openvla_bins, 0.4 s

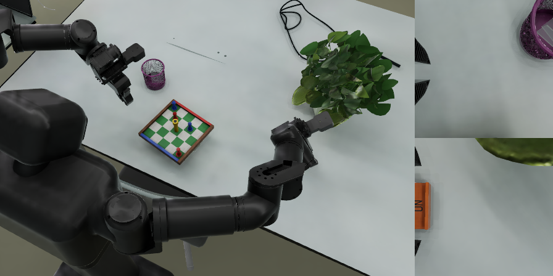R 352 52 1355, 47 31 83, 31 82 -48, 76. L -289 -136 1393, 8 46 88, 69 61 -38, 17. Camera 1236, 0 -51 -86

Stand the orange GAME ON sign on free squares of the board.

132 133 139 128 128 128 205 128 128 128 128 128 128 48
